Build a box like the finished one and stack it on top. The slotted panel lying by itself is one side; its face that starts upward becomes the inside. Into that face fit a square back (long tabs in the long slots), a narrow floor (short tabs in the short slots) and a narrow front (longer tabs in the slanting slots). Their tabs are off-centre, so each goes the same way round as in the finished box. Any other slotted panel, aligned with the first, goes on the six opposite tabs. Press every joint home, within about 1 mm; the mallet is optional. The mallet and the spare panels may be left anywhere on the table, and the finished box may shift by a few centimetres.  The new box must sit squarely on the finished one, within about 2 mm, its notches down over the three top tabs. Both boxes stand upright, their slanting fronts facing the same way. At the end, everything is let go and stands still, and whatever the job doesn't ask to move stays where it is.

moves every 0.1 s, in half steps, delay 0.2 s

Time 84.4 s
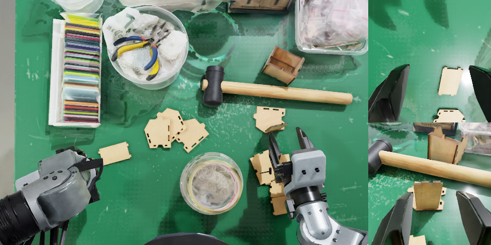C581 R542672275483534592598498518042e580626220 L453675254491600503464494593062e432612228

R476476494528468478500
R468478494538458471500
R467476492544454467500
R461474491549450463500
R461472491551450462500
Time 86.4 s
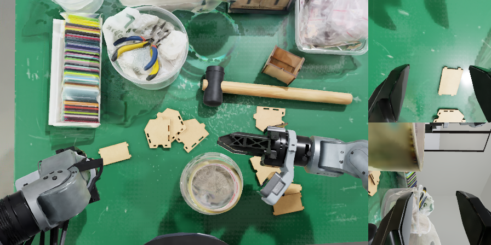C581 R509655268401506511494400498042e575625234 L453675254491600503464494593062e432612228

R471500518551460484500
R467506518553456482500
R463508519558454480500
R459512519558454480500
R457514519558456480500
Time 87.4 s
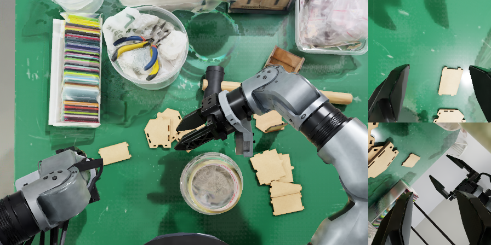C581 R492663269421548461496433425042e554625254 L453675254491600503464494593062e432612228

R445516506551472486500
R448512504549476488500
R450510500547478489500
R450510498545478489500
R448512496545478489500
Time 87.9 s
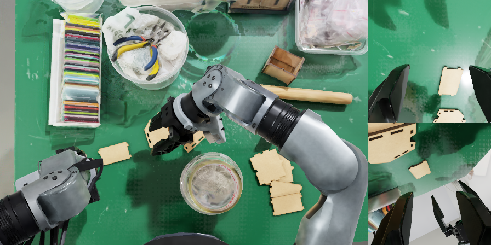C581 R481669268439571465510463408042e542622257 L453675254491600503464494593062e432612228

R444516496549478490500
R442522496553476490500
R458528499538484495500
R475532506522492500500e470496496
R489516513510500503500e488496497
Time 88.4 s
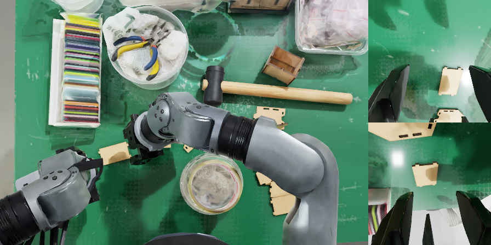C581 R470676264452586480526492404042e531620256 L453675254491600503464494593062e432612228

R491502509
R491488511504504506500
R491488509502502504500
R491488507
R491488507
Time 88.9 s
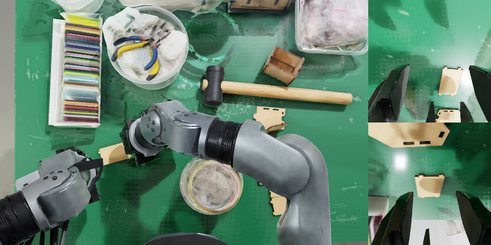C581 R469680264454587484528497404042e528620256 L453675254491600503464494593062e432612228

R493490508
R496492504
R498494504
hold
hold
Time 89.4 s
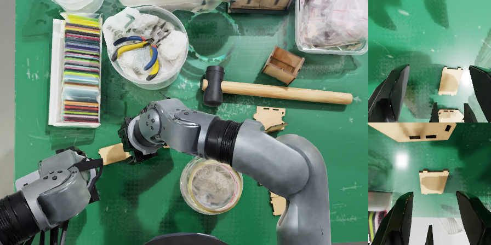C581 R468679265453587485527498404042e528620256 L453675254491600503464494593062e432612228

hold
hold
R496514498500500504500
R492530495500502506500
R494534496
R498530496
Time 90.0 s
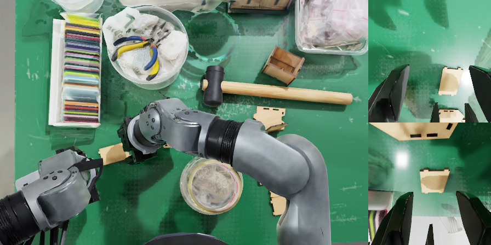C581 R468680266451586485527498404042e528620256 L453675254491600503464494593062e432612228

R500524498
R502522498e490498497
R502516498e490494497
R504512498
R502508498500500500494
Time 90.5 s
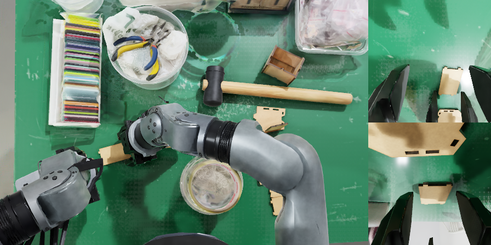C581 R467684265450585485527499404042e528623257 L453675254491600503464494593062e432612228

R502506498500500500494
R502506496
R502506496
R502506498
R502504498
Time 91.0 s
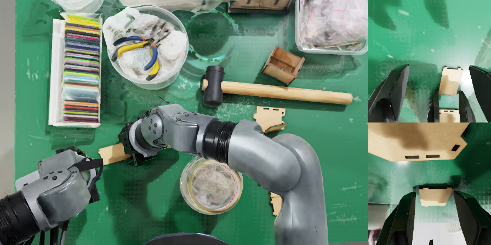C581 R467685265449585485527499404037e527623257 L453675254491600503464494593062e432612228

R500502498500500500479
R500502500500500500479
R502502498498500498486
R502502500498500498486
R502502500500500498486
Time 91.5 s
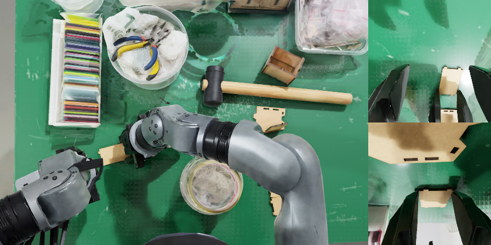C581 R467685265449585485527499404032e527623257 L453675254491600503464494593062e432612228

hold
hold
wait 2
R500488498
R500476500
R504458502496502504490
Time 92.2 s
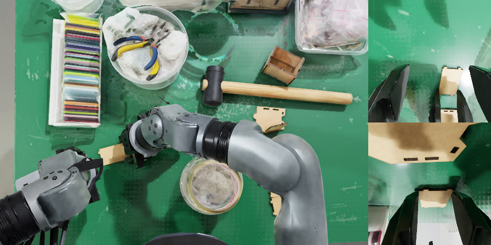C581 R467685265450585485527499404032e528622257 L453675254491600503464494593062e432612228

R504444506491506511490
R511440513485512517490
R515442513481516519490
R519442519478520522490
R521442520474522524490
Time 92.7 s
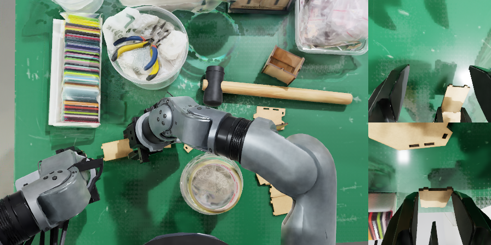C581 R470677267446583483521494402032e532619256 L453675254491600503464494593062e432612228

R522438526472526528490
R524434528472530530490
R531426538467538536490
R537418543463546537490
R539418541459552541490
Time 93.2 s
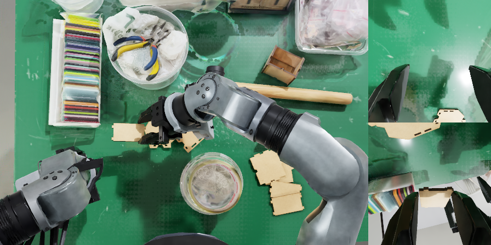C581 R477666273430569481503476403032e544618255 L453675254491600503464494593062e432612228

R541418539459558541490
R542430531459560539490
R540436525457560537490
R537452517455560535490
R537460517454562533490
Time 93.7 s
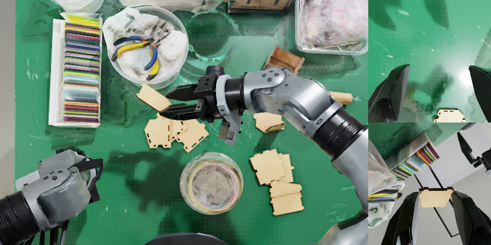C581 R489652282411545501472446421032e558619249 L453675254491600503464494593062e432612228

R537470513450560528490
R537472513448558526490
R541482511442556524490
R543494511436554521490
R545500509432550521490
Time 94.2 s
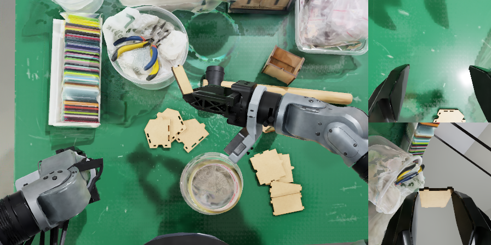C581 R499647286411534530457417464032e569619240 L453675254491600503464494593062e432612228

R547504509428546519490
R550506508426540519490
R552510504424536519490
R560512504422532520490
R562512502422528520490
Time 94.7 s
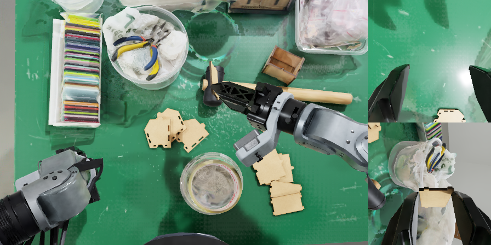C581 R510649287420544541464410525032e574619233 L453675254491600503464494593062e432612228

R568516501422526524490
R572520497422524524490
R579524496422522526490
R581526494424522527490e506526506
R575524493434522523490e506528506
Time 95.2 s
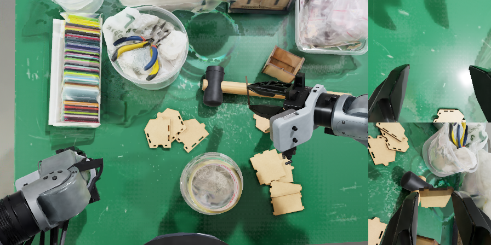C581 R525655286421555526484439578032e575621231 L453675254491600503464494593062e432612228

R566516497444520520490
R550506498459516515490
R546512499465514511490
R538512497471514508490
R534514498475512506490
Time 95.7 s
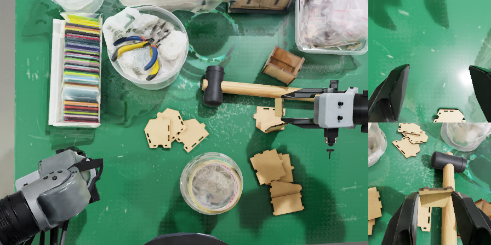C581 R539663284416553511501480598032e576626233 L453675254491600503464494593062e432612228

R532512496477512506490
R530514496478512504490
R520518495484510505490
R508524497488508503490
R500522498494506504490
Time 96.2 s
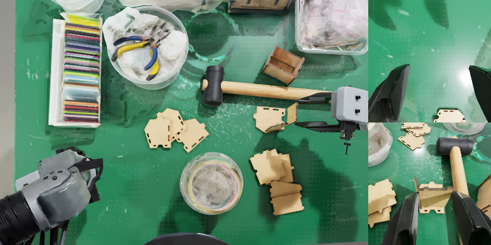C581 R545666282415552507508498600032e576628235 L453675254491600503464494593062e432612228

R498514502
R498506502
hold
hold
hold
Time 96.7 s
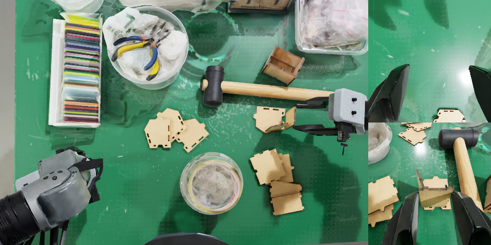C581 R545670281415552507509502600032e576630235 L453675254491600503464494593062e432612228

hold
hold
R502500506504500500490
R503500510506500498490
R501502510508500501490
R496504506
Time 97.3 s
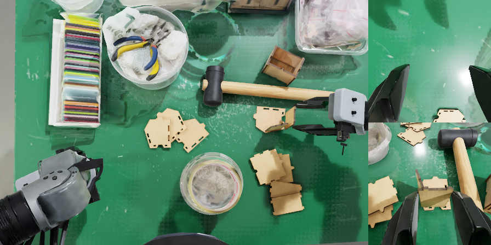C581 R545670282414551508510502599032e576630235 L453675254491600503464494593062e432612228

R496506504
R496506502
R496508500
R498506502
R496508502
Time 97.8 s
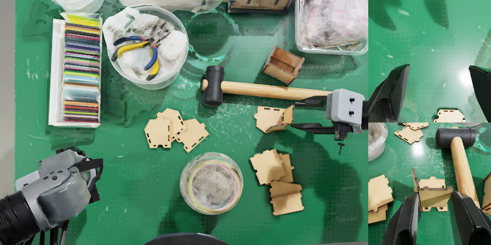C581 R545672282414551509510500599032e575631236 L453675254491600503464494593062e432612228

R496508500
R498512500498500500490
R500512498
R500514496496502496490
R502514494495504492490
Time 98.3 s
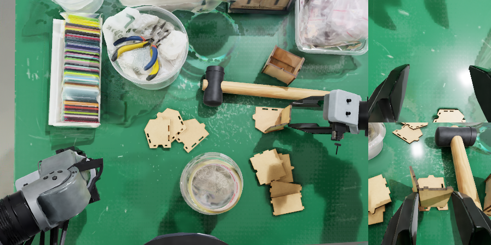C581 R544673283414550509510499599032e575632236 L453675254491600503464494593062e432612228

R503516492493498489490
R503518490493490489490
R505518492493496489490
R505518492493506489490
R505520488493504491490
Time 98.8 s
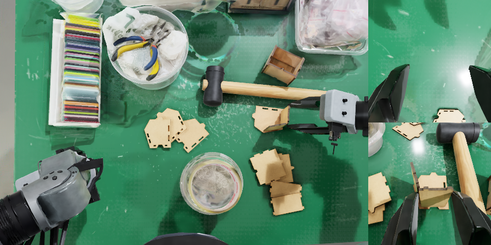C581 R544674283415553508509500600032e575631236 L453675254491600503464494593062e432612228

R507524488492498495490
R505522490492496495490
R507522490490498495490
R507522490490500495490
R507522490490500495490
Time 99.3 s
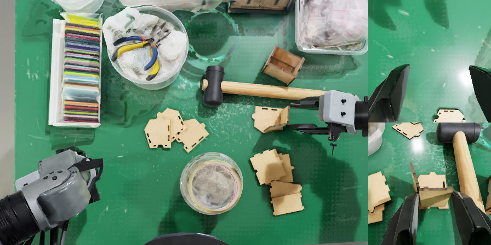C581 R544674282416554508509499600032e575631236 L453675254491600503464494593062e432612228

R507522490490500495490
R507522488490500493490
R507522488490500493490
R507522488490500493490
R507522488492500493490
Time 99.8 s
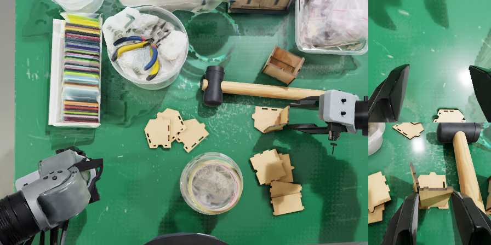C581 R544674283416553508509499600032e575631237 L453675254491600503464494593062e432612228

R507522490492500493490
R505522488490500493490
R507522488490500493490
R507522488490500493490
R507520490490500495490
R507522490490500495490
R507522490490500495514
R507522488492500495511
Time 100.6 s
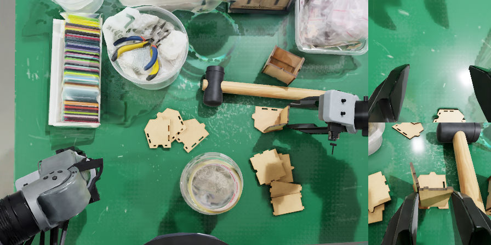C581 R544674283416554508509499600032e575631236 L453675254491600503464494593062e432612228

R505518490492500495507
hold
R498496502
R498496502
R504490500 L523498510502504502500
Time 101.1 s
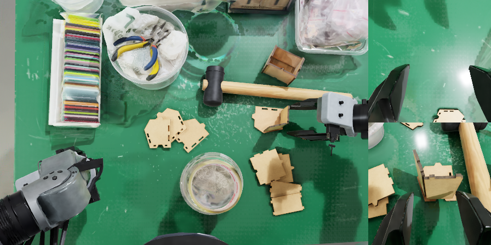C581 R545678281417556506510504599041e575632237 L453675254491600503464494593062e433611228

R508484501 L549498520504508504500
R516474499 L574498531505508508500
R522466502 L585500540509504509500
R522460496515496493520 L585504550509504511500
R523458492525490488520 L580506558509506513500
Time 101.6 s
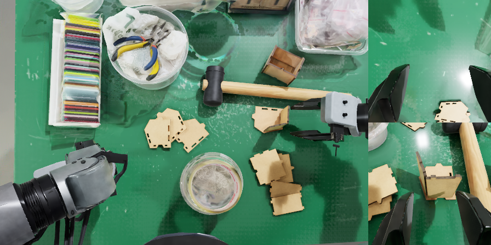C581 R546675280418557505509504600041e575630236 L461675258485599506471490595062e442608235

R510470479540474475512 L574502563501514514500
R496484472548462467500 L567496567495520514500
R487494465551450462500 L551488566489530511500
R483500463549444461500 L542484557481536509500
R479504462545438461500 L523502540488526503500
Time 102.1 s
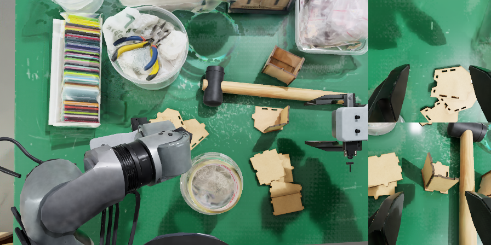C581 R550668277426567509493480598061e577625230 L478678268473596505485490598062e465608246

R481506463541436461500 L504522526496512504500e526508504
R481508463539434461500 L495518512e516498497
R481508464537434461500 L497506508
R481510464535432460500 L495496508
R480512466535432458500 L495496508
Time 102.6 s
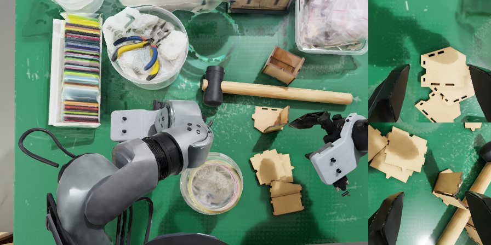C581 R546668270445584504444460573061e578622225 L482680273471596501500498600062e473611248

R482514467535432460500 L496494506
R484514467535434460500 L496494506e509488489
R484516469535434460500 L498496504e509488489
R484516469537432461500
R484516471537432463500
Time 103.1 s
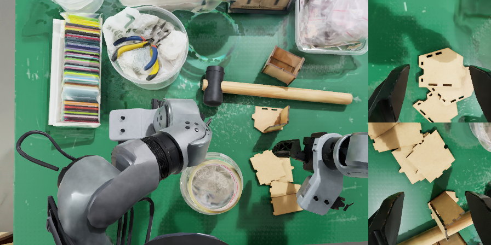C581 R542671263470595506408469525061e578620223 L482680273471596502499497600062e473610247

R484514471537434463500
R486518475532442468500
R487522479528450474500
R495532490517470485500
R496538496509486493500
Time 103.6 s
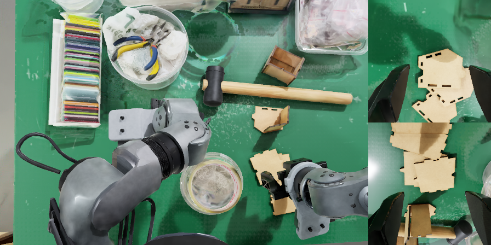C581 R538674256488597522404494473061e578620221 L482680273471596502498497600062e474610246

R500528500
R500516498
R500506498
R500506496
R500506496
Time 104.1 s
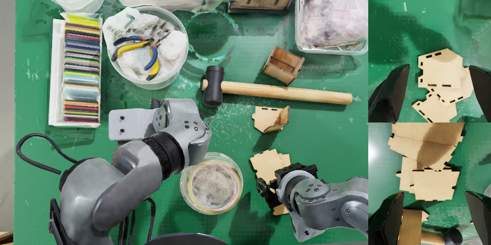C581 R537678255490596527407501464061e578620222 L482680274471596502498497600062e474609246

R500506496
R500504498
hold
hold
hold
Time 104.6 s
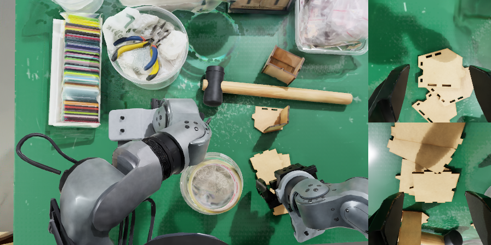C581 R537679255491596526407501464061e578620222 L482680274471596502498497600062e474609246

hold
R498512500502502502500
R498522500506502504500
R498526500506502502500
R498522502
R498518502
R500514502
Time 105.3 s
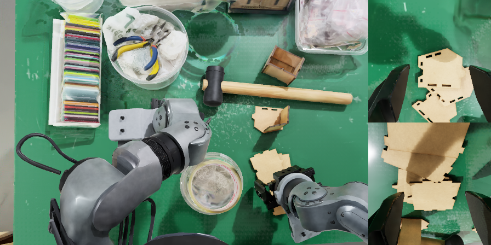C581 R537683255489595528406500465061e578621221 L482680274471596502498497600062e474609246

R500508502
R498504500
R498504498500498500496
R500504496
R500502496
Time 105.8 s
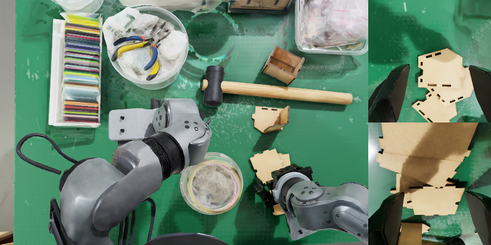C581 R537685256490595529406500466060e578621222 L482680274471596502498497600062e474609246

R498502496
R498502494
R498502496
R498502496498500500479
R498502496498500500479
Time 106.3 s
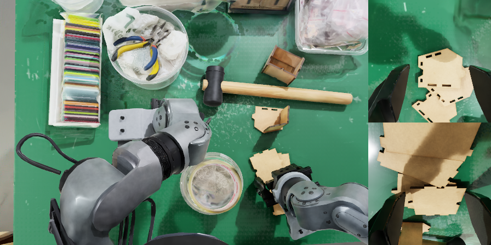C581 R537685256490595530406501466058e578621222 L482680274471596502498497600062e474609246

R498502496498500502485
R498502496498500502485
R498502496498500502485
hold
hold
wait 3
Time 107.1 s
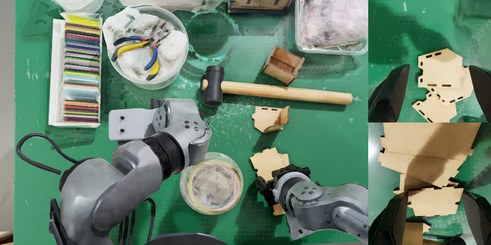C581 R537685256490595530406501466052e578621222 L482680274471596502498497600062e474609246

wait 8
R498488498
R498476498
R500464498496502504490
R505454508499508508490
R506458506488516521490
R504462504481522535490
R500464506477524544490
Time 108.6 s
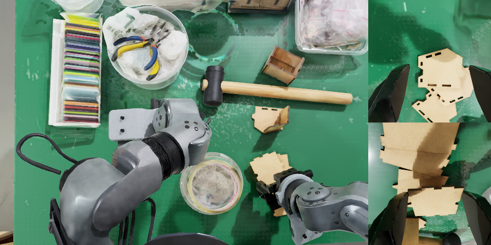C581 R537680253485596524406494466052e578620220 L482680274471596502498497600062e474609246

R497462508476524548490
R495464508474526552490
R495466508472528552490
R493464512472528554490
R493462514474530554490
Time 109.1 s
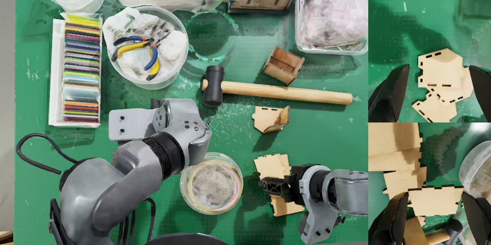C581 R536673253456589509411457488052e579620216 L482680274471596502498497600062e474609246

R491460515474530554490
R491460515476532554490
R489462519476532554490
R488462521476534552490
R488464525476534552490
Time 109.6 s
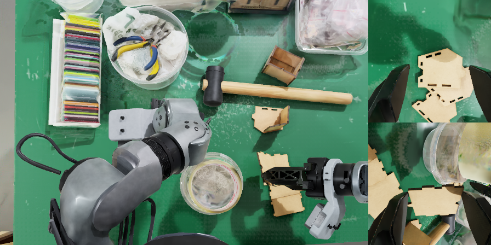C581 R533667254424565504437425519052e579621217 L482680274471596502498497600062e474609246

R490462529476536552490
R492466531476536550490
R496466534476536550490
R497470536476536548490
R497470538476538548490
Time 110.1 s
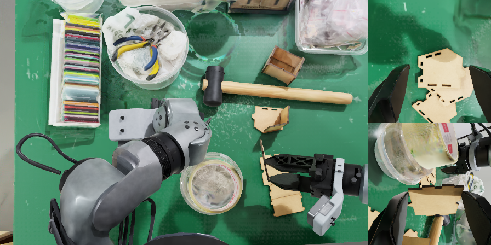C581 R530660258407533515478415548052e579623219 L482680274471596502498497600062e474609246

R499472540477540546490
R499476540477540544490
R501480542477540542490
R503484544477542540490
R507486547477544536490
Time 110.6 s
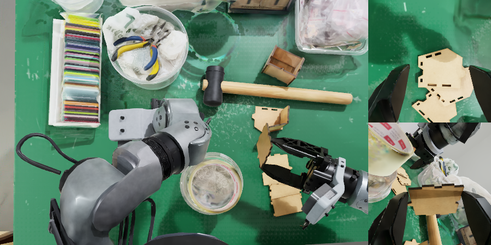C581 R530656265408504538523427565052e580625221 L482680274471596502498497600062e474609246

R507490545475546534490
R507494545476546532490
R507496543474544530490
R509498541474542528490
R509500539474542526490
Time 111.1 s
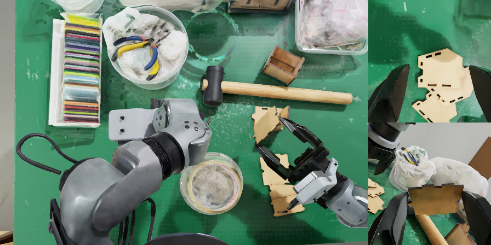C581 R531654273427490567563452562052e580626222 L482680274471596502498497600062e474609246

R509502537474540524490
R508502533474538522490
R508500533476534520490
R506500531477532518490
R504498530479532518490
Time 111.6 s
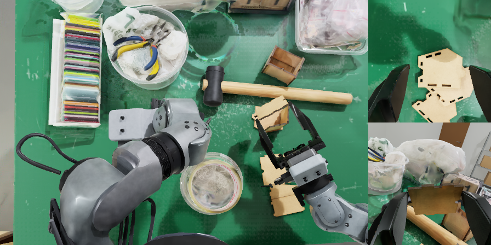C581 R533655281454495589587479544052e580627223 L482680274471596502498497600062e474609246

R504496528479532518490
R504498526479530517490e497508512
R506498527479530515490e497506512
R502492526479528515490
R498482530483526515490
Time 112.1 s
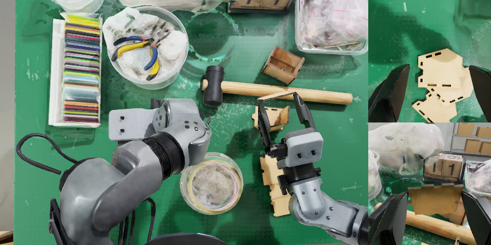C581 R536658287480509597598498521052e578627227 L482680274471596502498497600062e474609246

R506494527479528515490
R506500525477530514490
R509510511481526511490
R510522501487520507490
R511522493498510504490
